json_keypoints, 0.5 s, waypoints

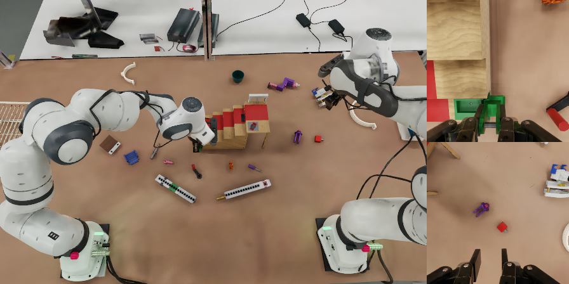R 452 -485 286, 0 0 -100, 59 -81 0, 31. L 397 63 48, 0 1 -100, -100 1 0, 24. Camera -157 -10 1206, 44 0 -90, -2 -100 -1
{"right": {"points": [452.0, -485.4, 406.5, 436.5, -464.8, 286.6, 466.6, -506.0, 286.4]}, "left": {"points": [396.8, 62.4, 168.2, 374.8, 63.4, 48.3, 418.5, 63.0, 48.2]}}

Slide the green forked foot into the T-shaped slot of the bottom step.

{"right": {"points": [451.8, -484.7, 406.7, 436.4, -464.3, 286.8, 466.3, -505.0, 286.7]}, "left": {"points": [426.5, 61.0, 168.2, 416.5, 62.5, 48.2, 436.8, 62.6, 48.3]}}
